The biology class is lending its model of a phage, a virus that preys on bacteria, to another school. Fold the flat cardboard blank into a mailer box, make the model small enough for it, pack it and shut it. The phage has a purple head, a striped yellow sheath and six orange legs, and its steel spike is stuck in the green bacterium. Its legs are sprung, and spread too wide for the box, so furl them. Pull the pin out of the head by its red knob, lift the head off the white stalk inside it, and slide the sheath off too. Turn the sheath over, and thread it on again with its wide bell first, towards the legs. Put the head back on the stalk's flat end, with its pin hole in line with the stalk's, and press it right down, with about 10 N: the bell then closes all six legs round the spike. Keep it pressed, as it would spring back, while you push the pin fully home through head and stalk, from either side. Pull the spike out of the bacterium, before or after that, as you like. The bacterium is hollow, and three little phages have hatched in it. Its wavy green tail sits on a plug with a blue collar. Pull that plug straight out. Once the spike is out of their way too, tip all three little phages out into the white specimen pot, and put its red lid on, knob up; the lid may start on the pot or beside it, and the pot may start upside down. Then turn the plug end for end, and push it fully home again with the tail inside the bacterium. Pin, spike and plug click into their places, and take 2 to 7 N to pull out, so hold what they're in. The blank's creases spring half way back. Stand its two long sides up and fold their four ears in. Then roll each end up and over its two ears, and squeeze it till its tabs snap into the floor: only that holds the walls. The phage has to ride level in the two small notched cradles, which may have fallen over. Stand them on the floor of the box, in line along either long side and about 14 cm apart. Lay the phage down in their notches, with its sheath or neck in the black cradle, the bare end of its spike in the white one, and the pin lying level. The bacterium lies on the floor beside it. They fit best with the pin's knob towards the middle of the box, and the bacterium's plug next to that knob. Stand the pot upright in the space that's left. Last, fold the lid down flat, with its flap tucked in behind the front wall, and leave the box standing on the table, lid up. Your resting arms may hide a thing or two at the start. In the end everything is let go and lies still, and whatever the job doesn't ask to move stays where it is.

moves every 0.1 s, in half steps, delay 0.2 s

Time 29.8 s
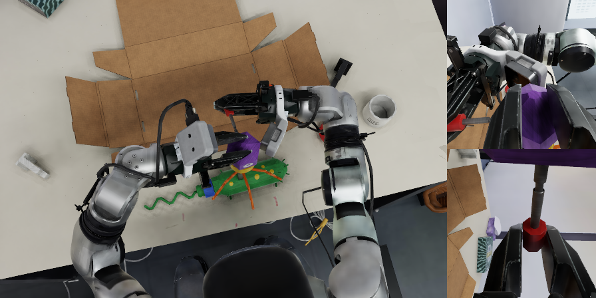C574 R489682320400501495499400499014e546686286 L505674301593523527528502404020e443686257

R525504523 L503516488491504504500
R549502517 L501516496493500502500
R569508513 L501516496493500502500
R570510508 L501516496493500502500
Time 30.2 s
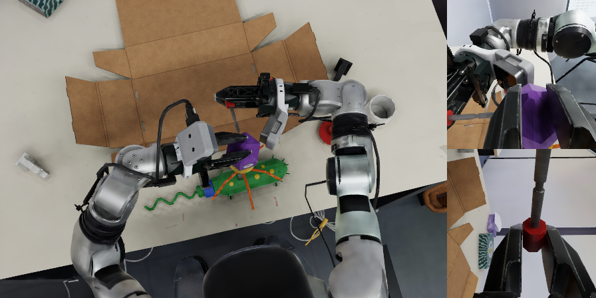C574 R491681324400500499500400501014e547678289 L505674300594524526526502404021e443686257

R565514479497494497490e534480494 L499516496493500502500
R562516458498496493490e587522466 L499516496493500502500
R536498457 L499516496493500502500
R515472448501496511490 L499516496493500502500
